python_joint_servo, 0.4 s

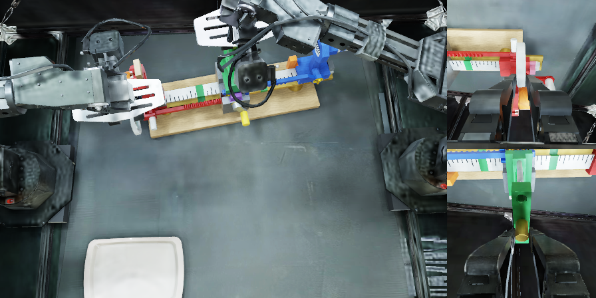R joints -20 19 -33 -13 92 -119, 215 -17 277, 27 8 -96, -17 99 4, 15. L joints 8 -11 16 15 85 -95, 92 184 230, 26 4 -97, -17 98 -1, 9. Camera -171 13 885, 27 -1 -96, -3 -100 0
right.servo_j([-0.346, 0.338, -0.568, -0.234, 1.599, -2.081])
right.gripper.move(0.015)
left.servo_j([0.137, -0.199, 0.274, 0.265, 1.487, -1.652])
left.gripper.move(0.009)

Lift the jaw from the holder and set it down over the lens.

right.servo_j([-0.346, 0.365, -0.630, -0.235, 1.646, -2.100])
right.gripper.move(0.000)
left.gripper.move(0.000)
